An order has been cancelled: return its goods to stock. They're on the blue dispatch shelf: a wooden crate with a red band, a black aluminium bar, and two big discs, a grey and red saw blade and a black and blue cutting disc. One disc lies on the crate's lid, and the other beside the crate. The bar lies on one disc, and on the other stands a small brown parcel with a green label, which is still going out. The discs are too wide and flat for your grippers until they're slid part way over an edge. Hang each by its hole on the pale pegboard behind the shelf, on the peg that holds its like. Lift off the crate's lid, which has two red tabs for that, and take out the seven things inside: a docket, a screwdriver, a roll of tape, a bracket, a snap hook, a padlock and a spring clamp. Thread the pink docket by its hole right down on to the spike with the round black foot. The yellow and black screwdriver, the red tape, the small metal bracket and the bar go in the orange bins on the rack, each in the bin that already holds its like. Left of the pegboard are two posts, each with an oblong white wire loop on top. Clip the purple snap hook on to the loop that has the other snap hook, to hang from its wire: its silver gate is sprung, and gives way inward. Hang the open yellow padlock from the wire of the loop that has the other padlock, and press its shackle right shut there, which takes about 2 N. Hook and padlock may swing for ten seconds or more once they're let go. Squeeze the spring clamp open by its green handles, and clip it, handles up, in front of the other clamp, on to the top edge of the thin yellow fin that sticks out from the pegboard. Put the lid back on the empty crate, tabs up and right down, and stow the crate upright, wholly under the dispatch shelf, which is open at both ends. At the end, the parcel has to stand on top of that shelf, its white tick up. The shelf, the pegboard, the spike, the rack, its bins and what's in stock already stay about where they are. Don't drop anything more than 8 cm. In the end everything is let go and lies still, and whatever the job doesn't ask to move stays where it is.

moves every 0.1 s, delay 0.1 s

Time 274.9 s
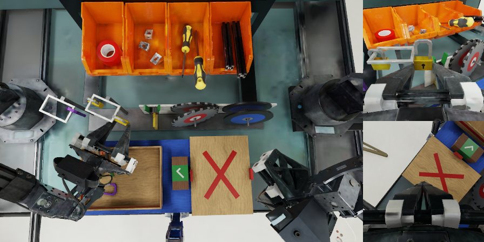C580 R537611226460586469437499577000 L466628270538515591592501461032

R420488509489514516500 L491501502
R420487517490514516500 L492502502
R421487522491514516500 L493503501
R423487528492514517500 L495506501
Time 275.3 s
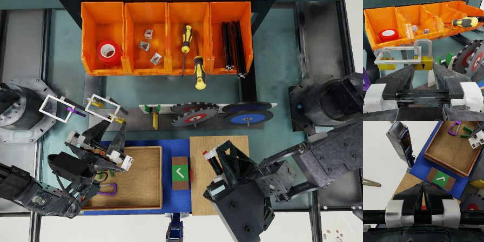C580 R513610229443576468449498586000 L464628271538515591592501461032

R426486533492513517500 L497509501500500502490
R429484539493513518500 L498509500
R431483544493514518500 L499508499
R435483549494514518500 L499507499
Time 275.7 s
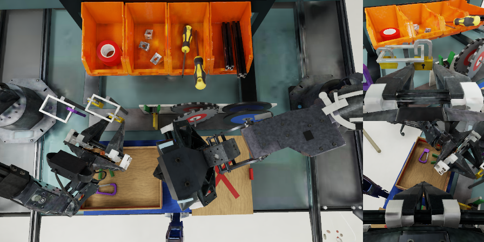C580 R484609241424559473465498594000 L463629271538516591592500461032

R438483553495513518500 L499506499
R443484558496513519500 L499506499
R446482562496514519500 L499506499
R462492549497510515500 L499505499
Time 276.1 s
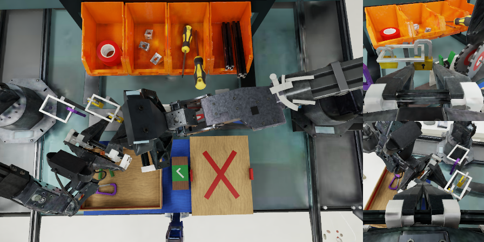C580 R466609257412545482479498598000 L463630271538516591592500461032

R477500536498507510500 L499504499
R490504517499503506500 L500502499
R497504508499501505500 L500500499
R500501504500501504500 L500499500500500500490
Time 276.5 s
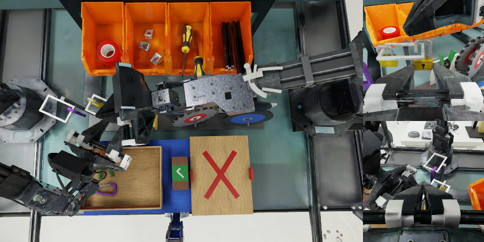C580 R457612268407536489487498599000 L463630271538516591592501461032

R501498504
R501495505
R501493504
R501492503
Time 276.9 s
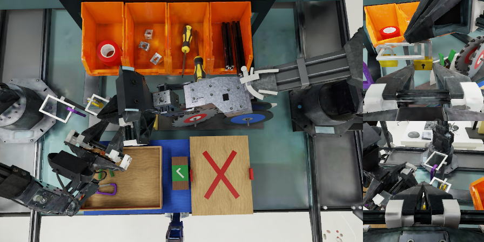C580 R457614268407535489487497599000 L463630271538516591592501461032

R501492504
R501492503
R501492503
R501492503
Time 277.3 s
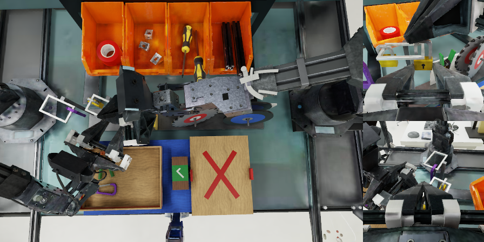C580 R457614268407534489487498599000 L463630271538516591592501461032

R501492502
R501493502
R500494501
R500497501
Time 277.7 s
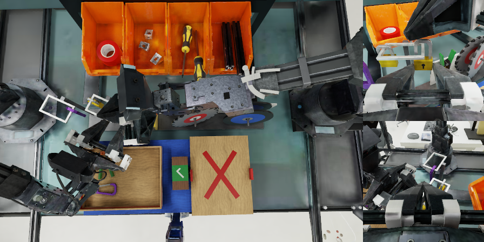C580 R457613268406533489487497599000 L463630271538516591592502461032

hold
hold
hold
hold
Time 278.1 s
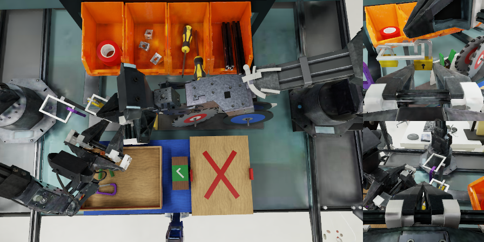C580 R457612268406533489488497599000 L463630271538516591592502461032

R500500500
R500502500
R500503500
R500508500
R500511500
R500514500
R500517499
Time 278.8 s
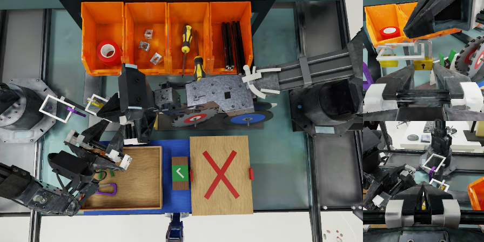C580 R458612268406532489488497599000 L463630271538516591592502461032

R499521500
R499522500
R499522501
R500519501
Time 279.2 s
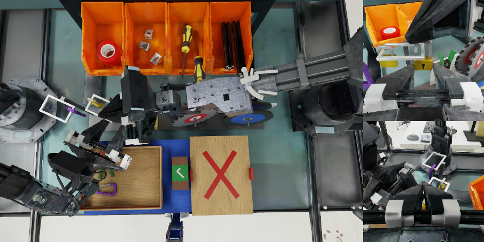C580 R458615268406531489488497599000 L463630271538516591592501461032

R500517500
R500517500
R500517500499500497500
R500517500499500497500
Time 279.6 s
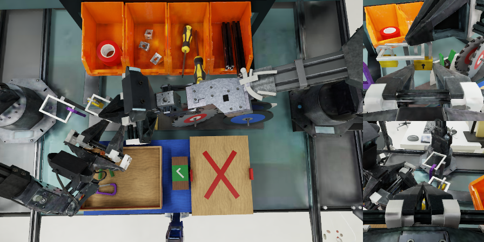C580 R457615268405530489488497599000 L463630271538516591592501461032

R500517500500500497500
R500517500500500497500
R500514500
R500508501
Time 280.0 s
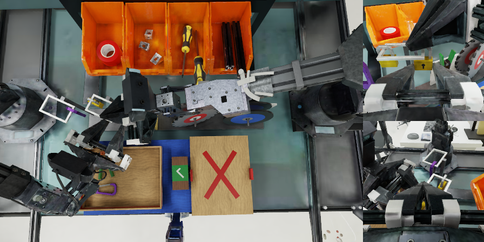C580 R457618268406532489487498599000 L463630271538516591592501461032

R500504500
R500504500
R500503500
R500503500
R500502500
R500503500
R500503500
R500502500
R500502500
R500502500
R500502500
R500502500
R500494500
R499487500500500501500
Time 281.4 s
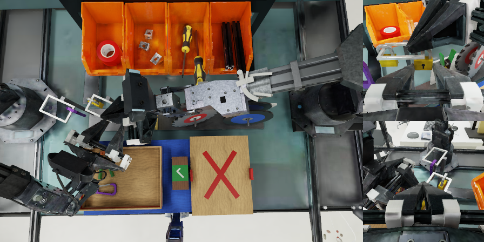C580 R457618268406532489488498599000 L463631271538516591592502461032

R499481500
R500477500500500501500
R500476500
R500476500500500502500
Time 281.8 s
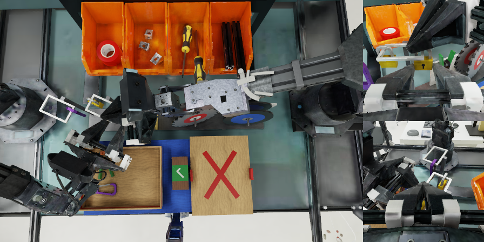C580 R458618268407535489487498599000 L463630271539515591592501461032

R499478501 L499502500
R499477501500500504500 L498501500
R499478501500500504500 L499502500
R499477501500500504500
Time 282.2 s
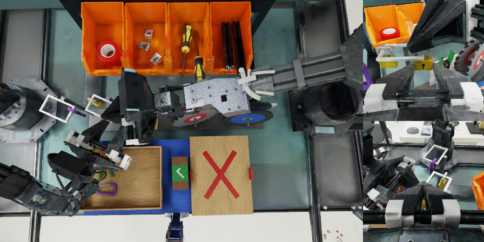C580 R458618268408537489487498599000 L463630271539515591592501461032

R499477500500500504500
R499478500500500505500
R499483499500500504500
R499491499
